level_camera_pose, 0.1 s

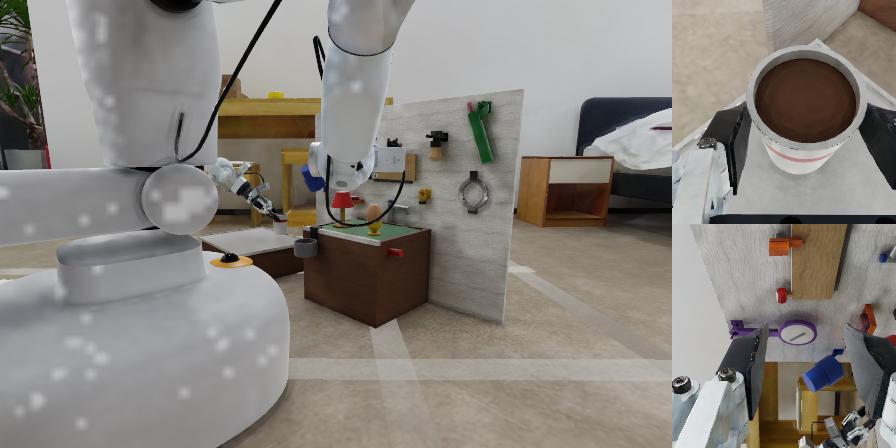R 95 6 893, 27 0 96, 0 100 0, 41. L -221 244 1414, 76 65 -4, -6 1 -100, 57. Camera 448, 0 18 98, 100 0 0
R524501473527500596500600500041 L445561603576565496494501400057

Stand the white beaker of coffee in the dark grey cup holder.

R524501473527500596500600500042 L447559593576564495493500400040
